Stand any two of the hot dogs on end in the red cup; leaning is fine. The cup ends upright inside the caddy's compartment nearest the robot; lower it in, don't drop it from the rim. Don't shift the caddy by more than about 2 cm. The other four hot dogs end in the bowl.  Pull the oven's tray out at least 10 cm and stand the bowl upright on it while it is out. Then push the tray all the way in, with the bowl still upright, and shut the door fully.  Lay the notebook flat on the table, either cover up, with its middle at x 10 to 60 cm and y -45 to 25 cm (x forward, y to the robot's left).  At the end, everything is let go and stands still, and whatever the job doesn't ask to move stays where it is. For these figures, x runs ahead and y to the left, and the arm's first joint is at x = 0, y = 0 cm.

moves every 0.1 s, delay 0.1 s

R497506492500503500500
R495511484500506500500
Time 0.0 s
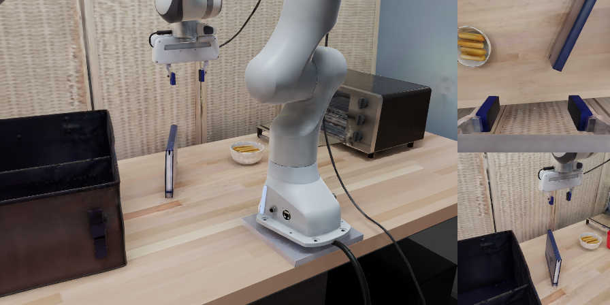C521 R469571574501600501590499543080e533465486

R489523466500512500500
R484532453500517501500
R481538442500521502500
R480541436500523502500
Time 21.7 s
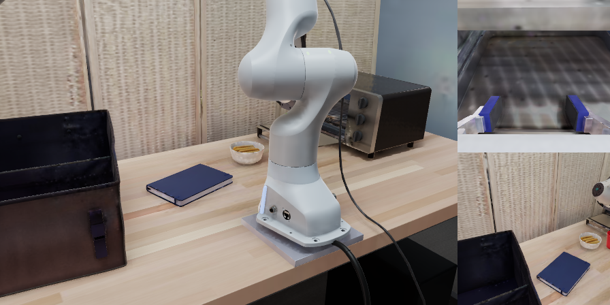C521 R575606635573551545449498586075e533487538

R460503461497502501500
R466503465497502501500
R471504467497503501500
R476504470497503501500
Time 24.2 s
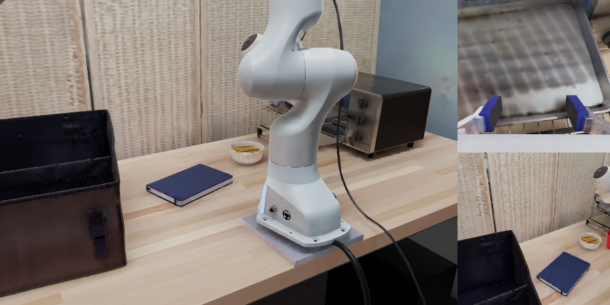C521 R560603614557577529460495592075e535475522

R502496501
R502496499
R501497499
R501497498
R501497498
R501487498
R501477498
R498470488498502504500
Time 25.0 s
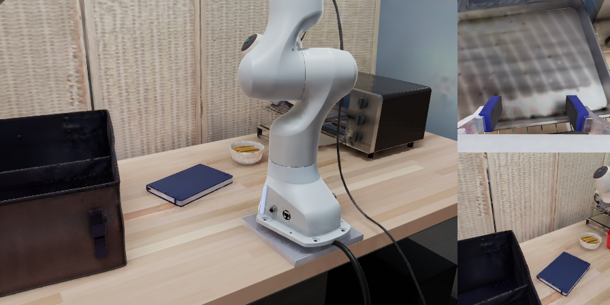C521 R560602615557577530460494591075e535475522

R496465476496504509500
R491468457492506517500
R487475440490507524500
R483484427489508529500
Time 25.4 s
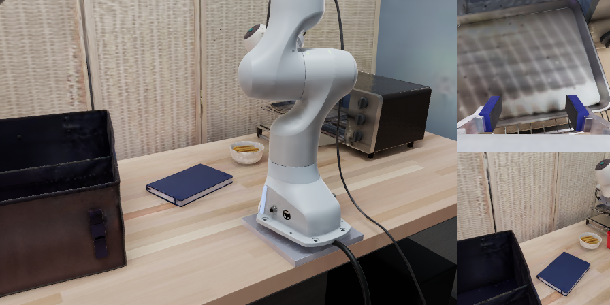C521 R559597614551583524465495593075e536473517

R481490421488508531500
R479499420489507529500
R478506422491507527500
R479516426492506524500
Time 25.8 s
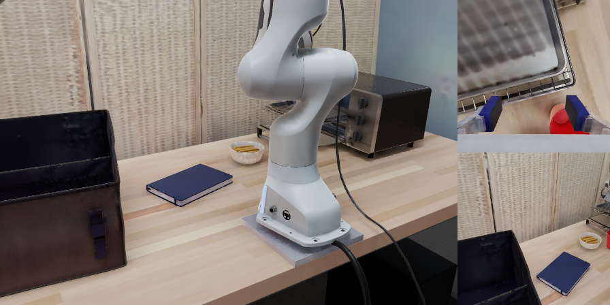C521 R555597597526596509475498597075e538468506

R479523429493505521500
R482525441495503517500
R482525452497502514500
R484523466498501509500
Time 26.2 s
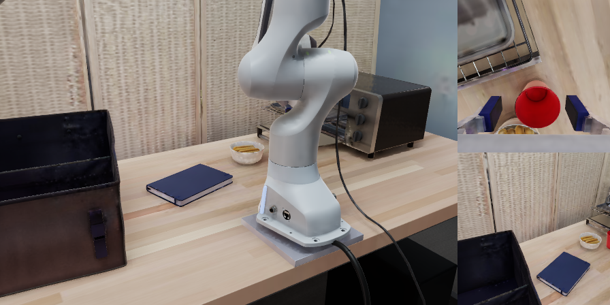C521 R551606579507600501481501598075e539467502

R487523477499500506500
R490521484499500504500
R492519488499500503500
R493514490
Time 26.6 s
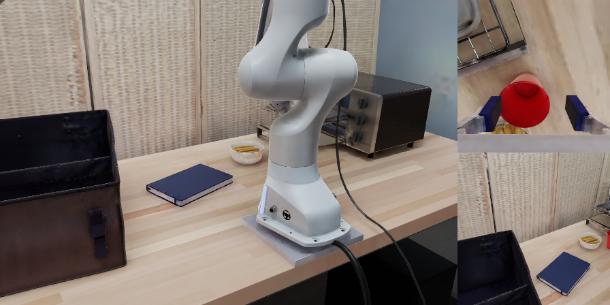C521 R549611576503600501482500598075e539468504

R494508490
R493503491
R493500492
R493499492
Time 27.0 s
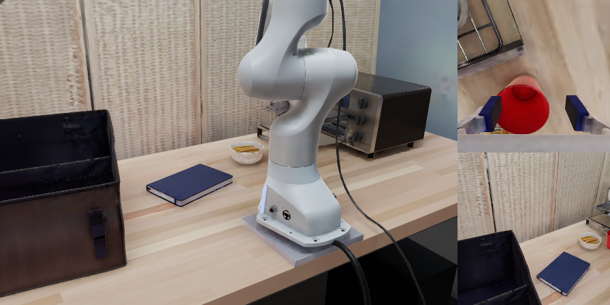C521 R550614576504600500482500598075e538469507

R493499492
R493499492
R493499492
R492500489499499503500
R492501486499499504500
R493501486499499503500
R494500485499500503500
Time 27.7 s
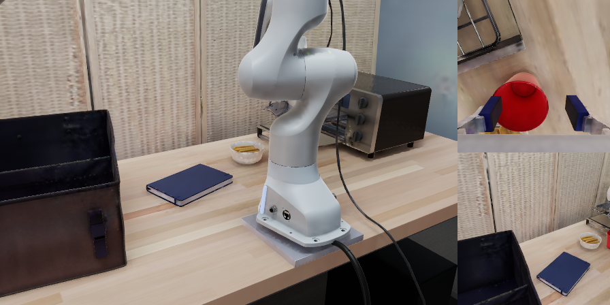C521 R548614575502600500481500598075e538469507

R494500485499500503500
R494499486500500503500
R494501487500499503500
R493503488
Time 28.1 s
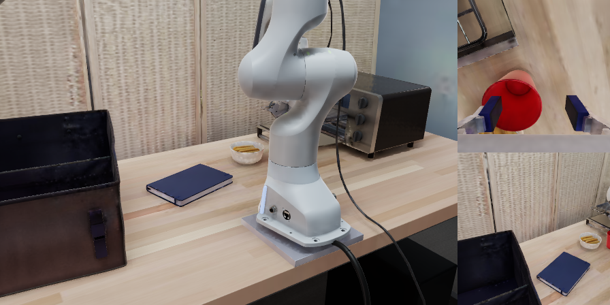C521 R548615572500600499481501598075e538469507

R494502489
R494505491
R495507493
R495507494
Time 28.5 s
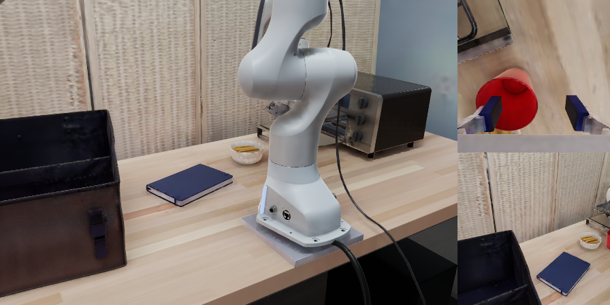C521 R547616571499600499481501598075e538469507

R496510494
R496512494
R497511495
R497512495
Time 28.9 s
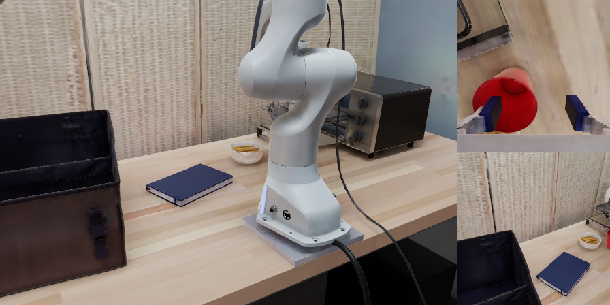C521 R547618571498600499480500598075e537469510

R498512496
R498510496
R499511497
R500511498
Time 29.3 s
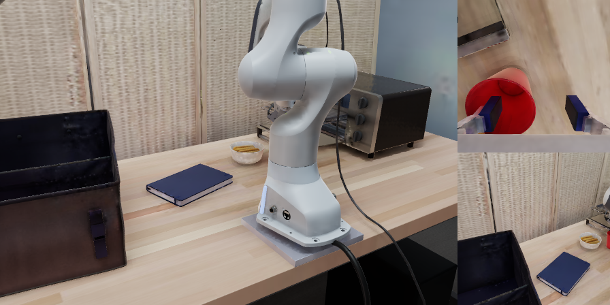C521 R546621570498600499480500598075e536471513

R500509498
R501507499
R501504500
R502503500
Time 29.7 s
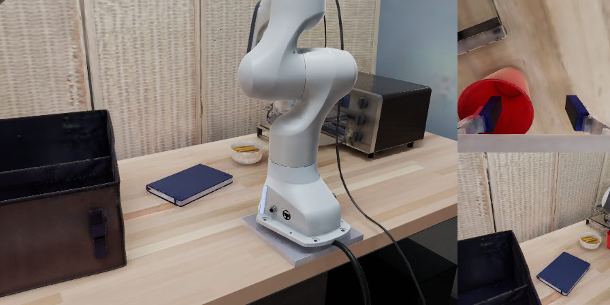C521 R546623569499600499480501598075e536471515

R502502501
R501502501
R501502501
hold
R501502500
R501502500
R501502500
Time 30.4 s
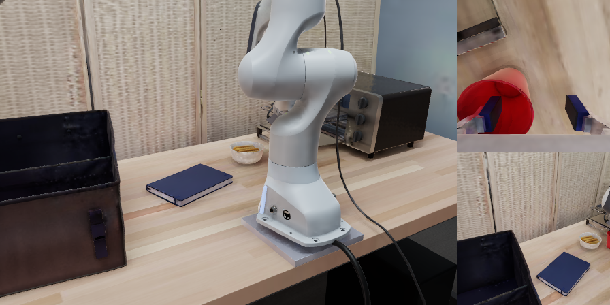C521 R546623570498600499480500598075e536471515

hold
hold
R501501501500500501460
R501501501500500501460
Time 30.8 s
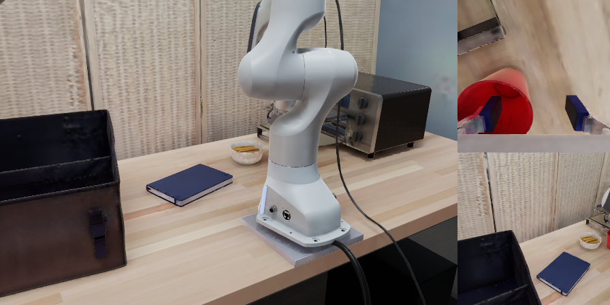C521 R546623569498600499480500598061e536472515

R501500501500500500460
R501500500500500500460
R500500500500500500472
R500500500500500500490
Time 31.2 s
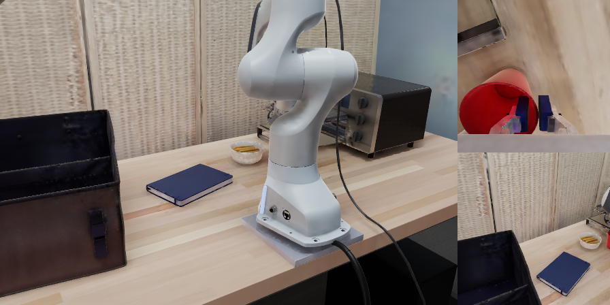C521 R546623570498600500480499598007e536472515

R500501497499501500494
R500503495498501500495
R500503494498501500495
R500504493
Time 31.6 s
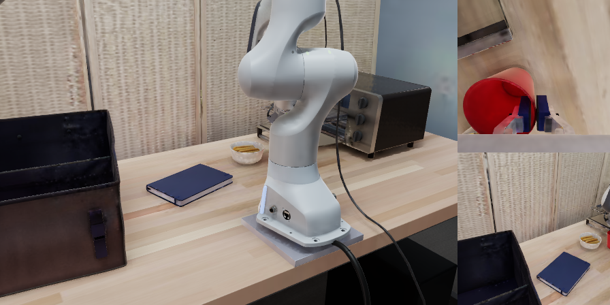C521 R546622571498600501480498598006e536471515

R500504493
R500504493
R500504493
R500504493
R500504493
R500504493
R500504493
R499493493
R498483493500501500495
R497470492501501500495
R495457491502502500496
R488446490504501501496
R483440487505501502496
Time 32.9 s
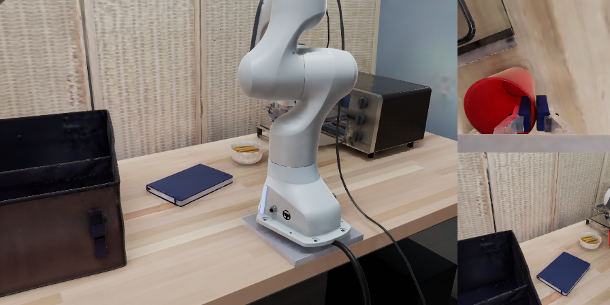C521 R547617573500600502480498598005e537469508

R465447486505500502496
R451457486504499502496
R435471488503498502496
R426482490502497501496
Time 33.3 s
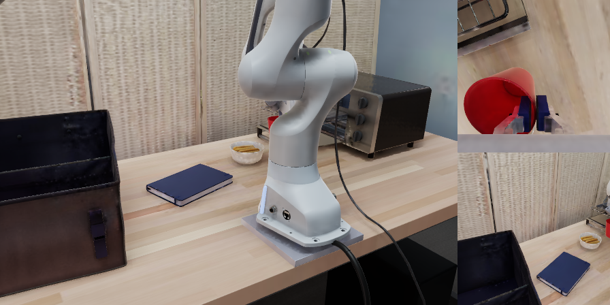C521 R537605574498600508480492598005e538466495

R423489492501497501496
R424492494501498500496
R426492499501498500496
R427492504502498501496
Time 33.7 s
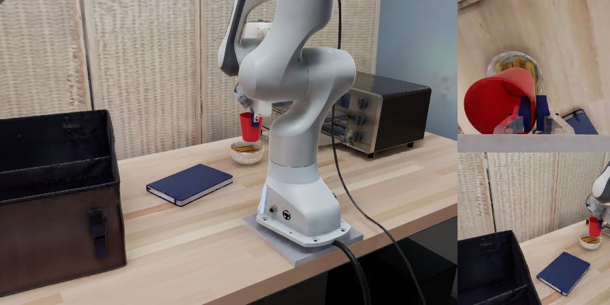C521 R517603573497600509476490597005e535465493

R428496507
R429501508501499500496
R438511507
R448519507
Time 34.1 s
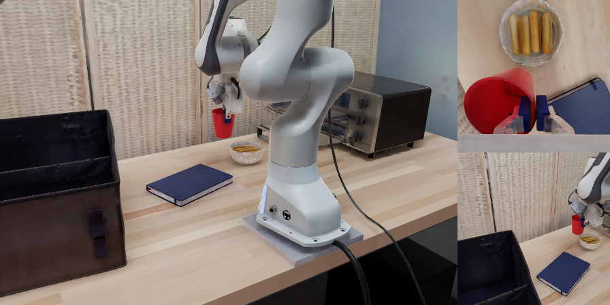C521 R496601574495599512474487596005e530466495

R461528507
R469533507500500499496
R473536506
R474537505
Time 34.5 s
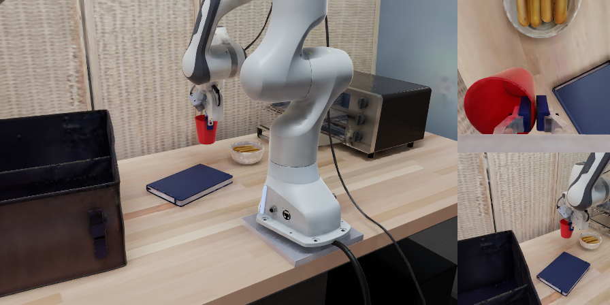C521 R483609576495599511473488596005e523470507

R480529504
R485520504
R492509504
R496501503
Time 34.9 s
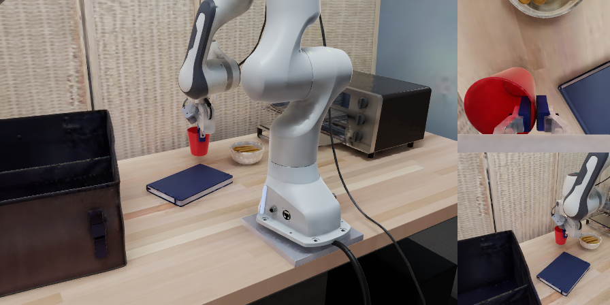C521 R478617576494599510473489596005e519474515

R499497502
R500495500
R500496500
R500496499
R500496499
R500496499
R500496499
R499499499
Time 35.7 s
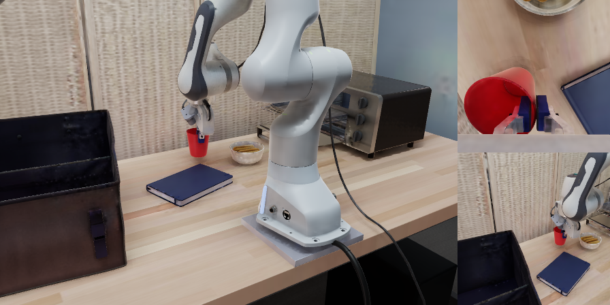C521 R477618577494599510473489596005e518474516

R499502499
R499502499
R499505499
R500508499
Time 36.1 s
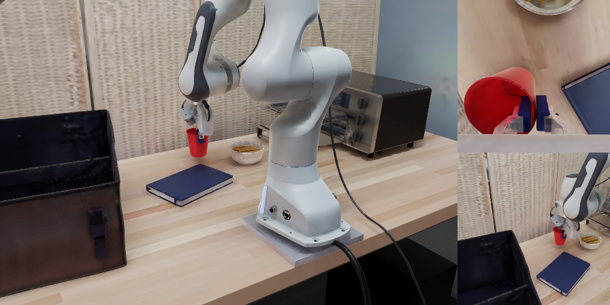C521 R477618577495599511473488596005e517475517

R500509499
R500510499
R499511499
R499509500
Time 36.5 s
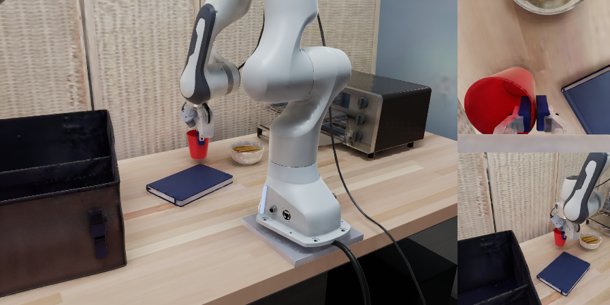C521 R477621577495599511473488596005e516476518

R499509500
R498509501
R498507501
R498506501
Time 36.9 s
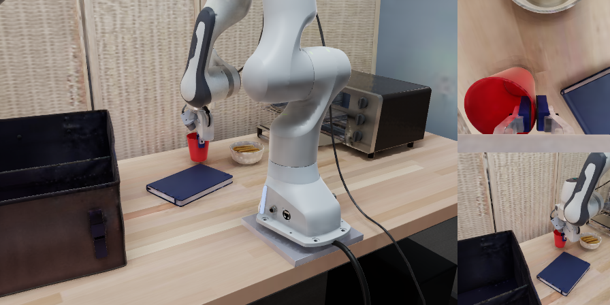C521 R477623576495599511473488596005e515477519

R499504501
R499502501
R499501501
hold
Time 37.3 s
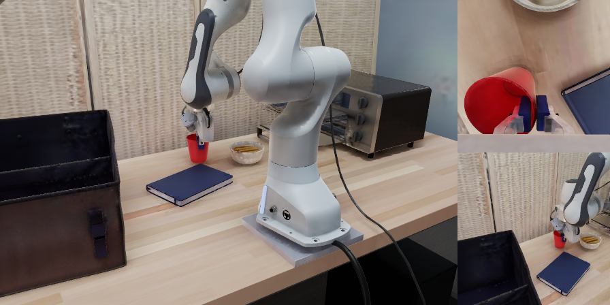C521 R477623577495599511473488596005e515477520

hold
hold
R499502501500500499540
R500502500500500499540
R500502500500500500533
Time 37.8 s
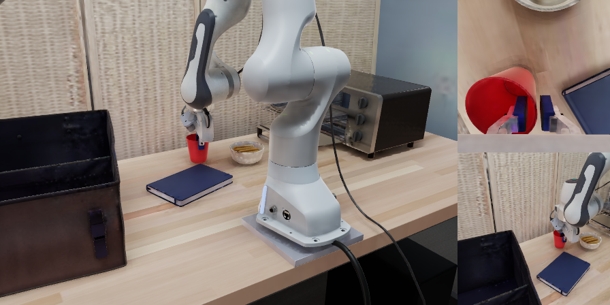C521 R477623577496599511473488596024e515477520

R500501500500500500514
hold
hold
hold
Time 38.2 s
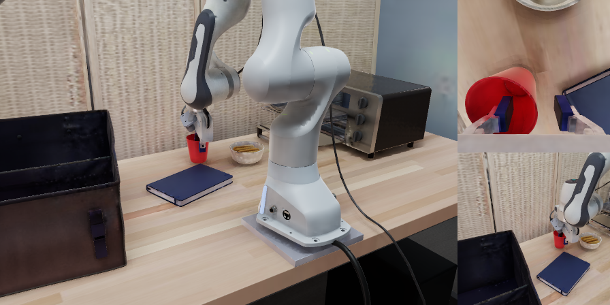C521 R477623577496599512473488596048e515477519

hold
R501491499
R501481499
R501468498
R502456496
R514451496499500496500
R525449496499500493500
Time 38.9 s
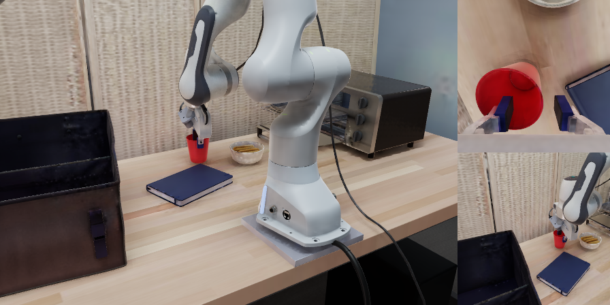C521 R475618578496599512473487595048e517475516

R550460500499499486500
R571471503500497480500
R587481506500498475500
R593487507500499473500
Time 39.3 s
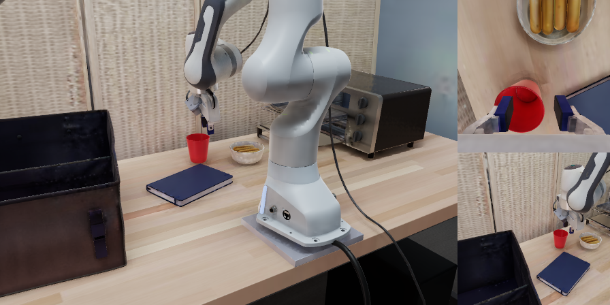C521 R490609582513598513469491595048e523471510

R582493505500499475500
R570497505500499478500
R546506503500499485500
R529515501500500490500
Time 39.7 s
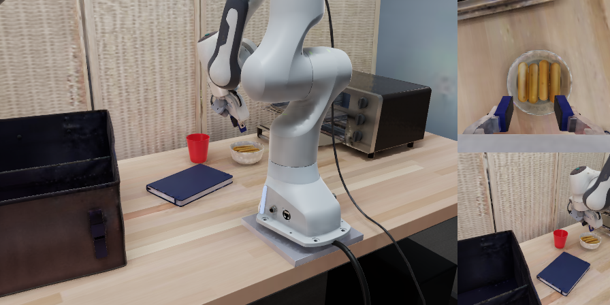C521 R511610584533593514466498594048e526470510

R514526500499500494500
R508534499499500496500
R503533501
R502529502
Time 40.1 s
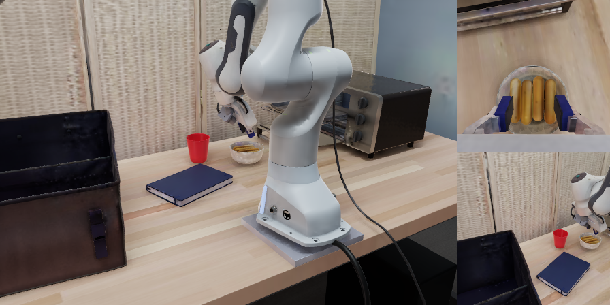C521 R516615584539591515466499594048e525472514

R501523503
R501519503
R500514502
R500512501
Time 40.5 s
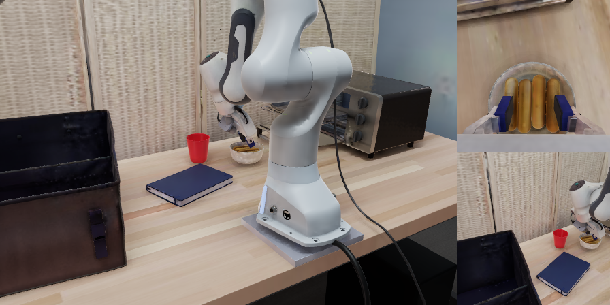C521 R516623584539591514466500594048e522476521

R500507501
R500504501
hold
hold
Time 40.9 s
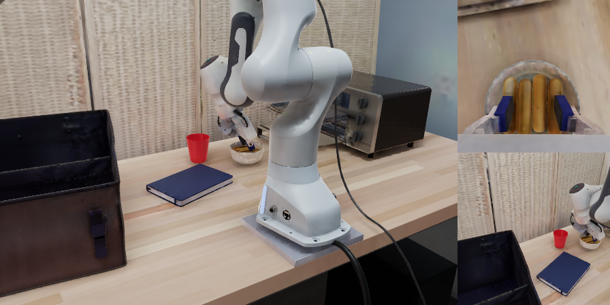C521 R516625584539591514466500594048e521477523

hold
hold
R500502500500500500527
R500504500500500500527
R499507500500500500514
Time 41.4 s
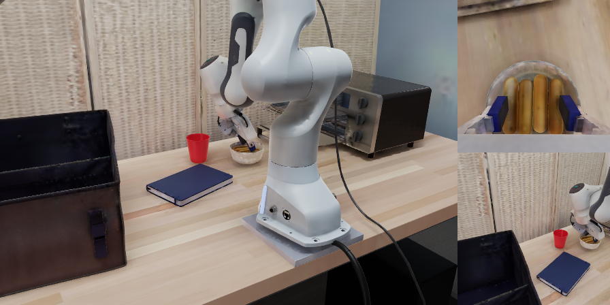C521 R516625584539591515466500594073e521478524

R499509500
R499511500
R499511500
R500512500
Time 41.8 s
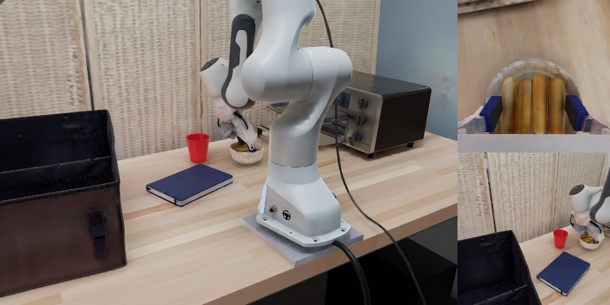C521 R516627584539591515466499594074e520479525

R500513500
R499513500
R499511501
R499510499
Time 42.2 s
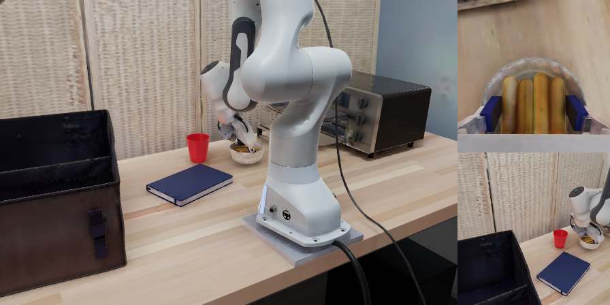C521 R516629585539591515466499594074e519480526

R499509499
R499509499
R499509499
R499509499
R499509499
R499509499
R499509499
R499509499499501501492
R499509499499501501492
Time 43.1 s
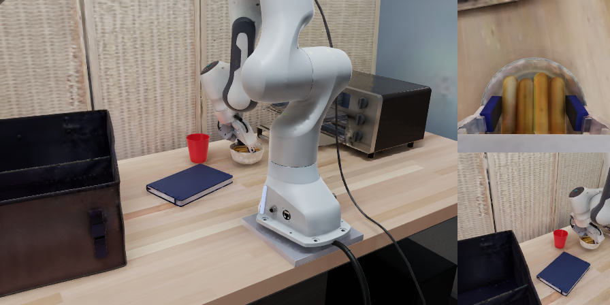C521 R516629585539591515466499594073e519480526

R499509499499501501494
R499509499499501500494
R498509499499501500494
R499503499499501500504
R499496499
R499489499
R499483499
R500479499499507500500
R500475498498512500500
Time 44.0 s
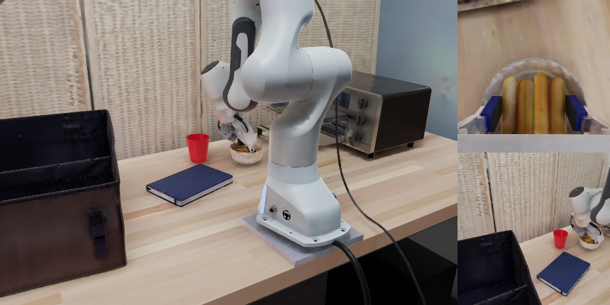C521 R516629585539591515467499595073e519480526

R501476496498519500500
R501477495498523500500
R501480494498525500500
R502483493498527500500
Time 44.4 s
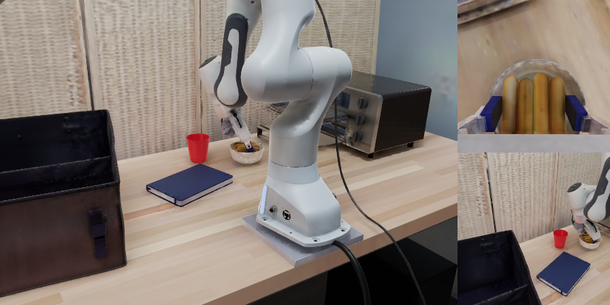C521 R516626586541591506487499599073e519479525

R502485493499528500500
R502486493499529500500
R501486493498529500500
R500487492498529501500
